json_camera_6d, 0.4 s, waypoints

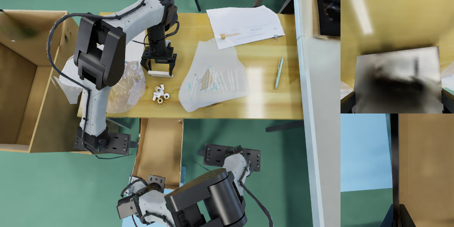R -53 296 744, 6 18 98, 19 -97 16, 4. L -38 -161 701, 5 64 77, 99 7 -13, 78. Camera 715, 0 -19 -98
{"right": {"position": [-0.053, 0.296, 0.744], "rotation": [-0.981, -0.172, 0.092, 0.186, -0.969, 0.161], "gripper": 0.004}, "left": {"position": [-0.038, -0.161, 0.701], "rotation": [0.139, -0.766, 0.627, 0.989, 0.075, -0.128], "gripper": 0.078}}

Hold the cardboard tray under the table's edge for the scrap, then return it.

{"right": {"position": [-0.065, 0.287, 0.732], "rotation": [-0.988, -0.150, 0.038, 0.154, -0.974, 0.165], "gripper": 0.000}, "left": {"position": [-0.044, -0.149, 0.698], "rotation": [0.131, -0.719, 0.682, 0.991, 0.071, -0.115], "gripper": 0.037}}
